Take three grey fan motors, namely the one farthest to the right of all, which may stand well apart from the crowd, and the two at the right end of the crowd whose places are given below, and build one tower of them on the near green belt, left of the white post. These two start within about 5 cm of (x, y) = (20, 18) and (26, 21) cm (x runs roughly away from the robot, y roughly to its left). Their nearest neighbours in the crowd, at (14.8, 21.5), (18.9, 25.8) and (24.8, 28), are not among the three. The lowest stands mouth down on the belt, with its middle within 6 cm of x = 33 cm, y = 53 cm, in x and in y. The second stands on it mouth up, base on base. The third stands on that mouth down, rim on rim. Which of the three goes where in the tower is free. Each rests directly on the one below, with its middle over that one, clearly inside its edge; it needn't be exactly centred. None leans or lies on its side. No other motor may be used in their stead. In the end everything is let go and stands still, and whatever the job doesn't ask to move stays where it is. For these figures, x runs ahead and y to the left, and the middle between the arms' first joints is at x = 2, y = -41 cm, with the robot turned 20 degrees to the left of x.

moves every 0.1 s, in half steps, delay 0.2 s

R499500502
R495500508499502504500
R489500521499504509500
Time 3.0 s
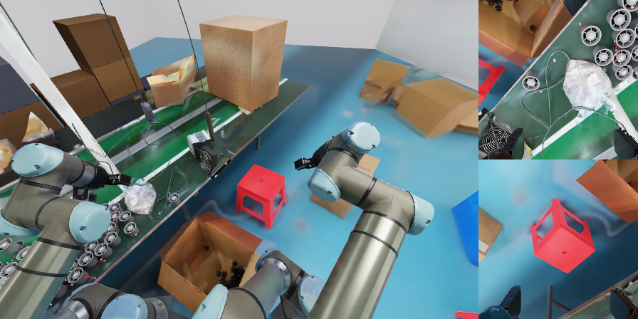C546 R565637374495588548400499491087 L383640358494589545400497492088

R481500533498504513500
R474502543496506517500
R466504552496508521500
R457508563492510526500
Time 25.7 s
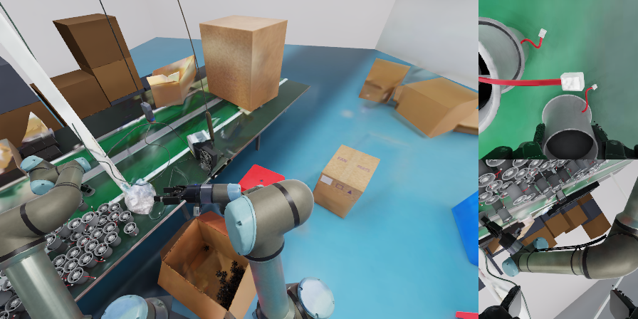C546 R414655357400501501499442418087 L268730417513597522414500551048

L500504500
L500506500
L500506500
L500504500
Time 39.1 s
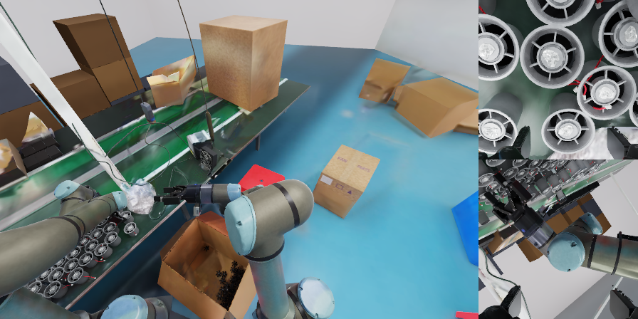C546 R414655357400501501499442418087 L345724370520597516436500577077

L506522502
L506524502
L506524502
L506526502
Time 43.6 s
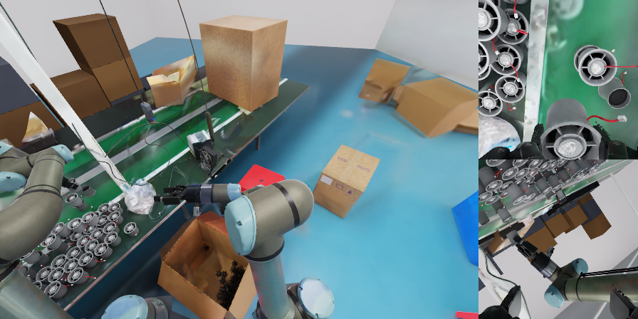C546 R414655357400501501499442418087 L284691397513597522414500551051

L435612574
L472554532
L491516506
hold
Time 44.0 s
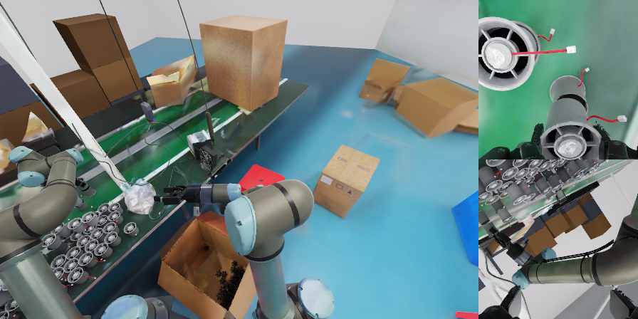C546 R414655357400501501499442418087 L268715416513597522414500550051

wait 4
L500504500
hold
L500504500
L501506498
L501506498
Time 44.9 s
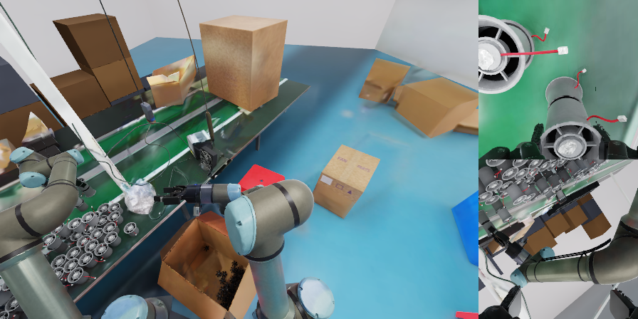C546 R414655357400501501499442418087 L267716417513597522414500550051

L501506498
L500506500
L500506500
L501506498
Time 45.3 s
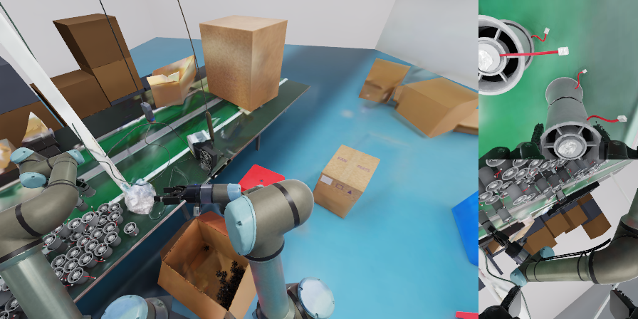C546 R414655357400501501499442418087 L267716417513597522414500550051

hold
L501504498
L500502500
L500504500
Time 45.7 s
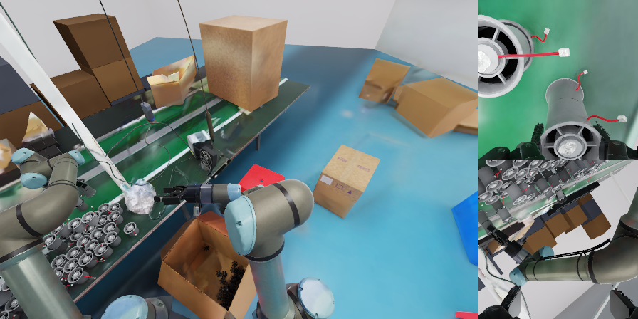C546 R414655357400501501499442418087 L267717417513597522414500550051

L500506500
L500504500
L501504498
L501504498
L501506498
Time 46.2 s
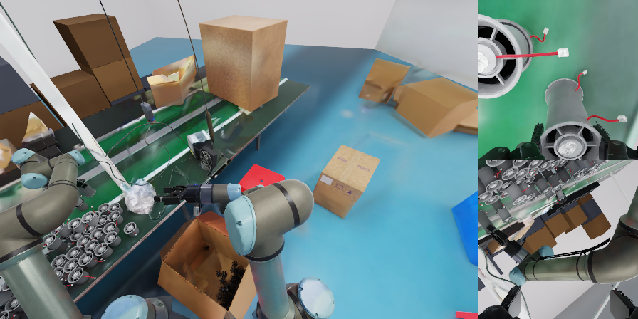C546 R414655357400501501499442418087 L267718417513597522414500550051

L500500500
hold
hold
hold
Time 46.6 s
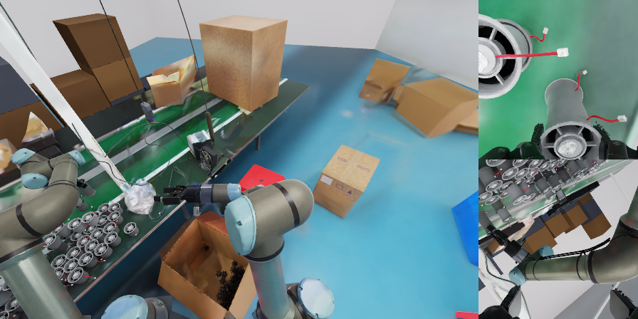C546 R414655357400501501499442418087 L267718417513597522414500550051

L501500498500500500525
L500500500500500500525
L500500500500500500525
L500498500500500500519
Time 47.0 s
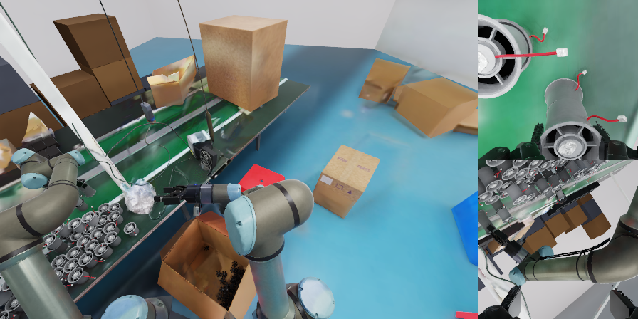C546 R414655357400501501499442418087 L267718417513597522414500550055

L497476493500500500507
L495454490
L489418483
L487402480
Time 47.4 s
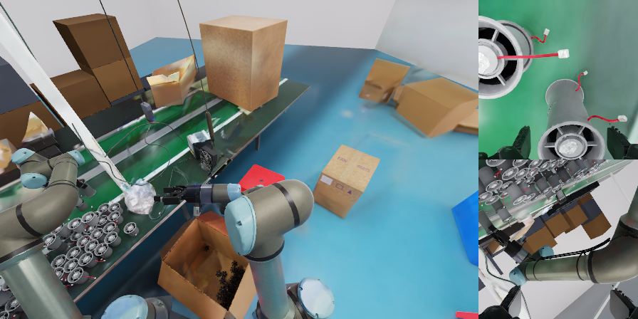C546 R414655357400501501499442418087 L267716416513597522414501550077

L485394476
L485396479
L489414483
L492430487
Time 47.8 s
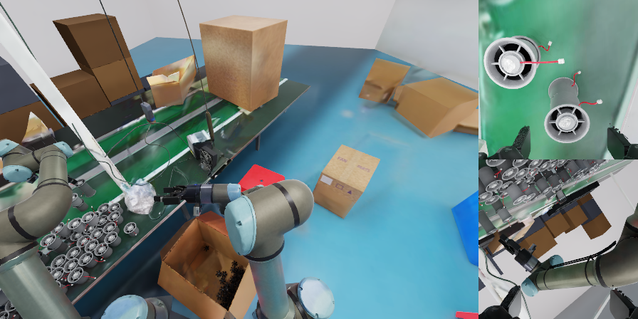C546 R414655357400501501499442418087 L265700412513597522414501550077

L495462492
L497480498
L500494500
L500494500
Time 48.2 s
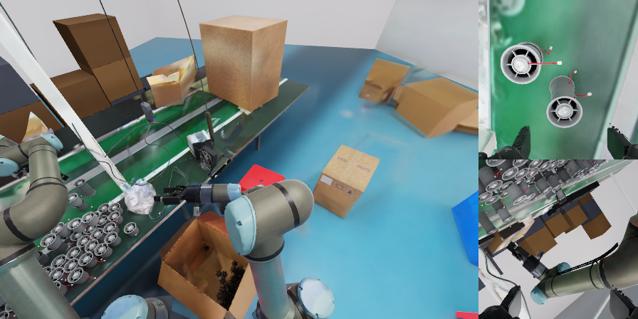C546 R414655357400501501499442418087 L263690410513597522414500550077

L500494500
L500496500
hold
hold
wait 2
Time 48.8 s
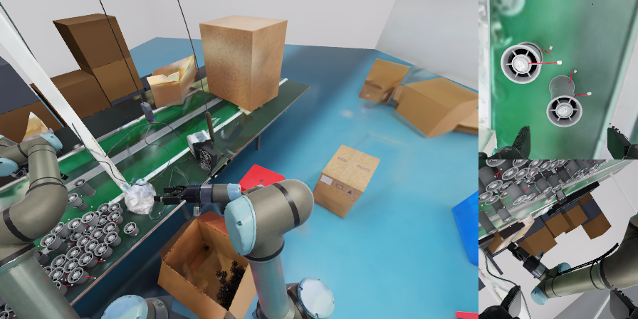C546 R414655357400501501499442418087 L263689410513597522414500550077

hold
R498500503497500501500
R489506510487500498500
R475514520473500494500
R461526530458502492500
R450536537446504488500
R439548539433506485500
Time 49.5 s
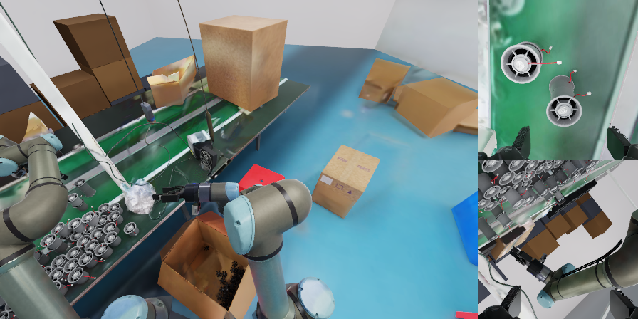C546 R411656359400503501498434425087 L263689410513597522414500550077

R429558540425506480500
R423570538417508477500
R419580533413512472500
R417590525410514470500
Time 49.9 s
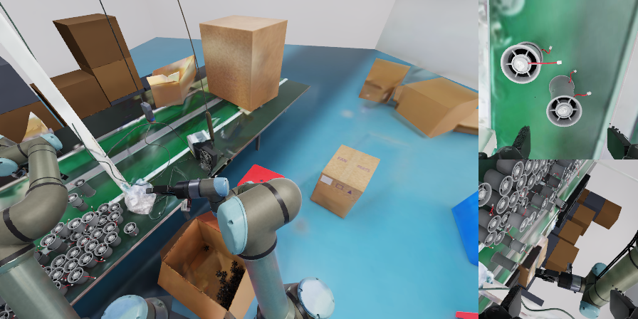C546 R400665366401514501487409460087 L263689410513597522414500550077

R416598515410518465500
R420606505411520464500
R426610492414522460500
R434612483417522458500
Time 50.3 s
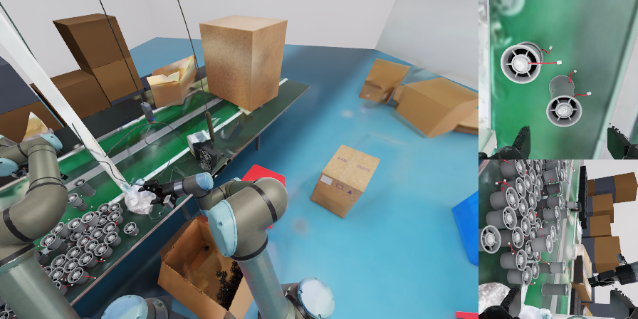C546 R385682370406533497467407517087 L263689410513597522414500550077

R441610473423524457500
R451604466433524456500
R461596460439524458500
R471584460447522461500
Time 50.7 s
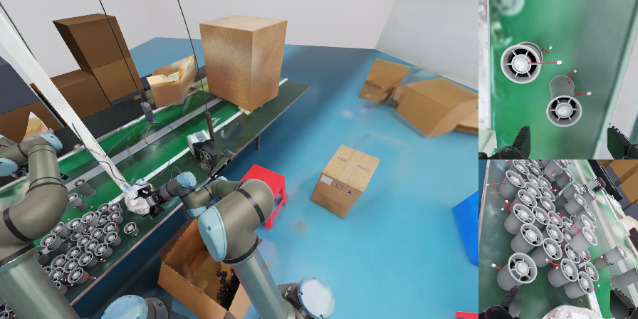C546 R373702367416553488452440564087 L263689410513597522414500550077

R479572462456520464500
R484558466468518469500
R490544475476512477500
R494526484485508486500
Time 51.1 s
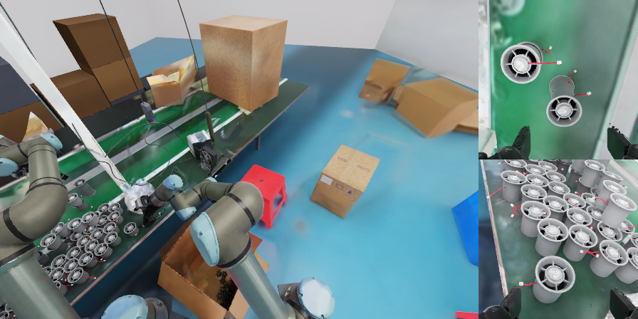C546 R368717360429567479453476585087 L263689410513597522414500550077

R497512493494502494500
R498504499
hold
hold
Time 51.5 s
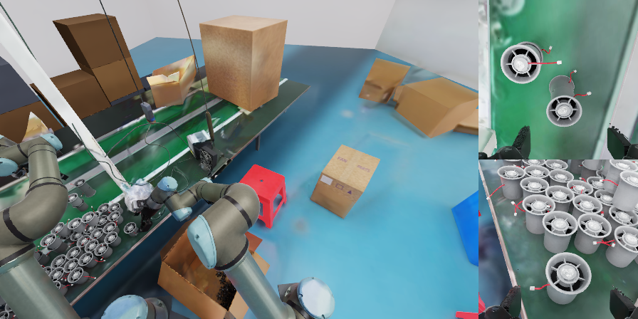C546 R367721357434571476455488588087 L263689410513597522414500550077

hold
R498502499496510499487
R495506497492518497487
R492510495488528497488
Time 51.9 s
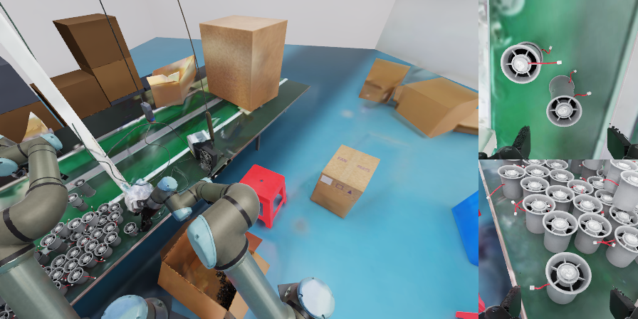C546 R367722357434571476455488589087 L263689410513597522414500550077

R490514493488532497500
R492514495488532497500
R493512493488528497500
R490512493489520498500
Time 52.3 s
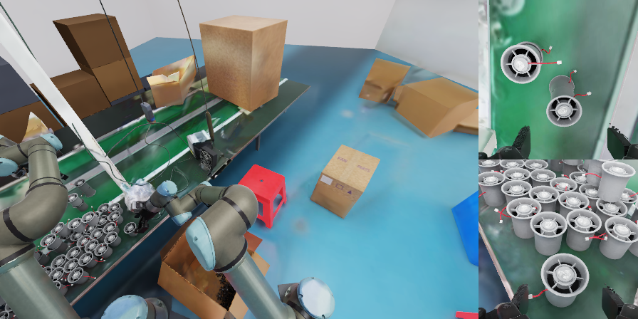C546 R365723357431570483471495596075 L263689410513597522414500550077

R487516494494514498500
R484518495498506499500
R483518496
R481518497
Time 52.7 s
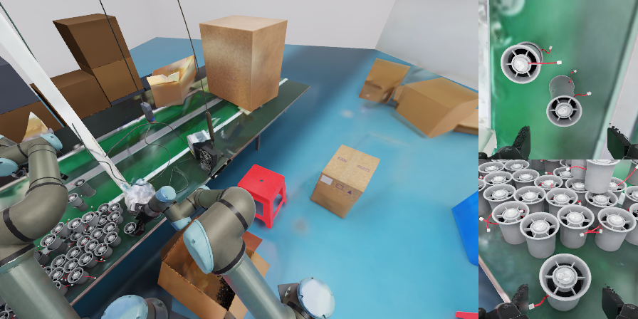C546 R363726356430571488483500599075 L263689410513597522414500550077

R481520497
R481518497
R482518495
R481518497
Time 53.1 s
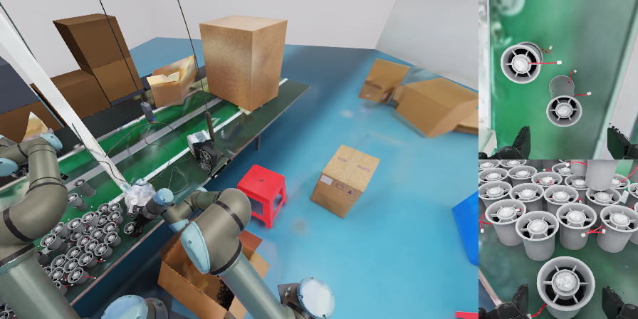C546 R360729355430571488483500599075 L263689410513597522414500550077

R481518497
R488512497
R494506498
R500500500500500500460
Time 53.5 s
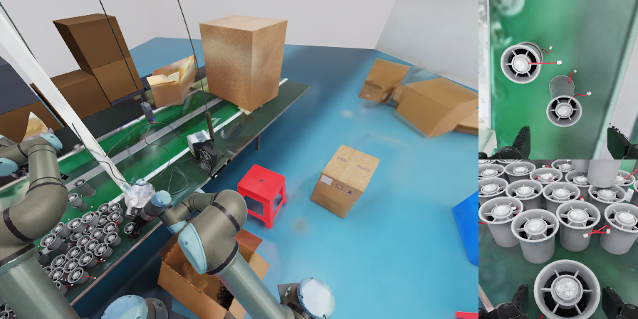C546 R357732354430571488483500599075 L263689410513597522414500550077

R500500500500500500460
R500500500500500500460
R500500500500500500460
R500500500500500500460
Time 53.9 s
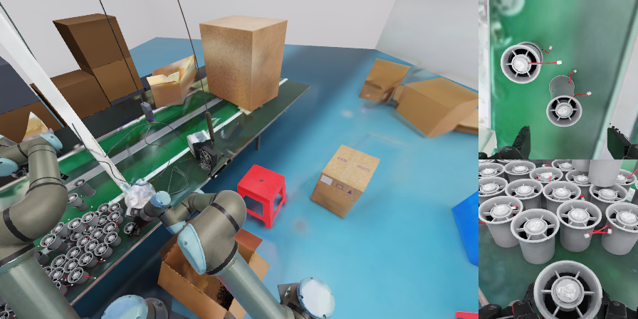C546 R356733354430571488483500599054 L263689410513597522414500550077

R500500500500500500460
R500500500500500500460
hold
hold
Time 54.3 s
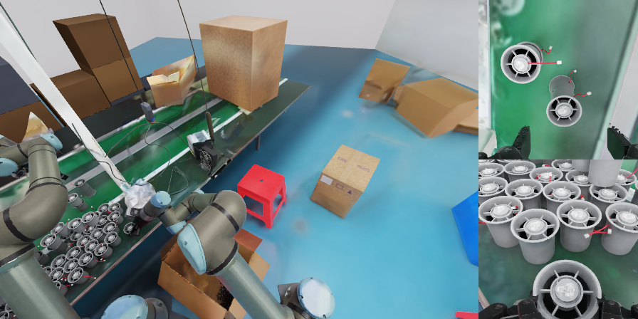C546 R356733354430571488483500599050 L263689410513597522414500550077

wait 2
R506474502
R513448502
R519424503498502506490
R519422503500502512490
R520434506498506525490
R518448505499506535490
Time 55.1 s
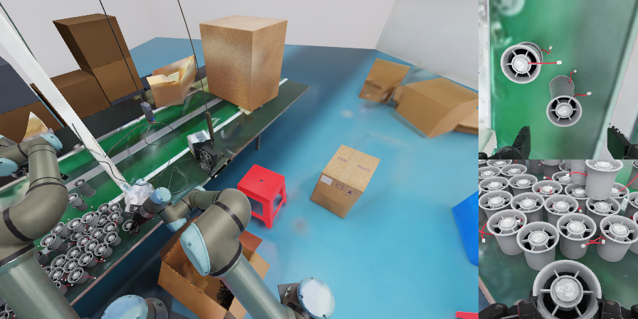C546 R359724355429569488484500599050 L263689410513597522414500550077

R519460503496508543490
R519462503496508543490
R519464503494510542490
R518464505495510540490
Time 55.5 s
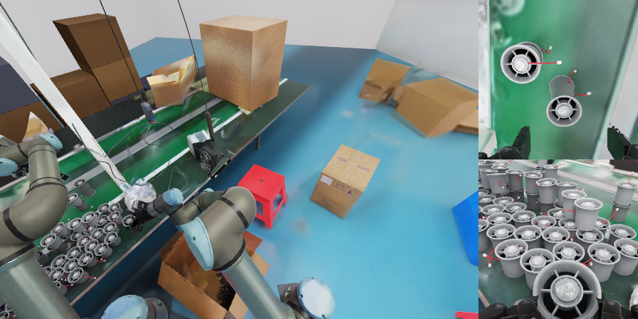C546 R362713355415552491488498599050 L263689410513597522414500550077

R519466503495508540490
R521464504495508540490
R521466504495508540490
R518464505495508540490
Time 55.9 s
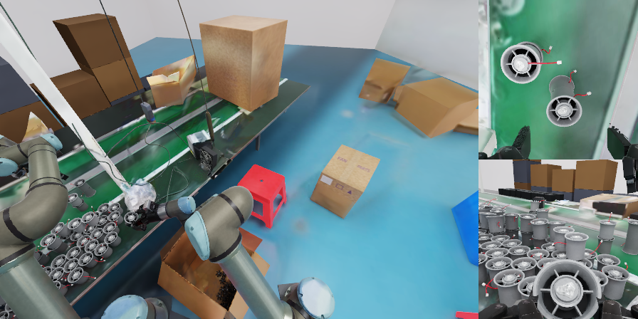C546 R365706356404527495495499600050 L263689410513597522414500550077

R516472505497506534490
R512478503497506527490
R506490502498504513490
R502498501
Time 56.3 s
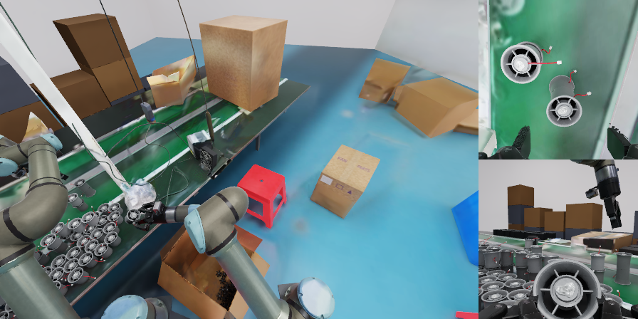C546 R368700357400504499499500600050 L263689410513597522414500550077

hold
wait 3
L508498498
L526496493500496493500
L555492486500492488500
